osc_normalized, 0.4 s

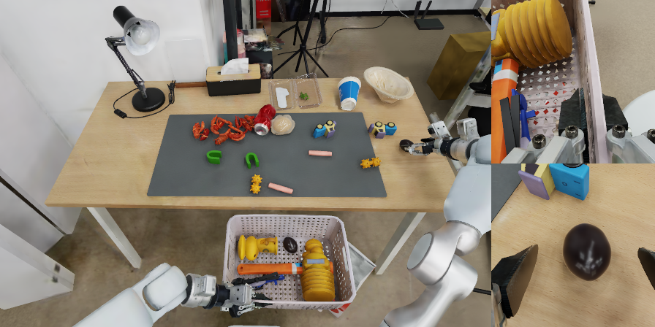R 723 -546 44, 71 24 -66, 34 -94 2, 81. L 214 -29 -18, 4 -82 -57, -99 3 -10, 4. Camera -3 -14 863, 62 5 -78, 2 -100 -5

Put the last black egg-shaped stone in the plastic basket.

[0.053, 0.022, -0.116, 0.024, 0.034, 0.003, 0.19, 0.000, 0.000, 0.000, 0.000, 0.000, 0.000, 1.00]
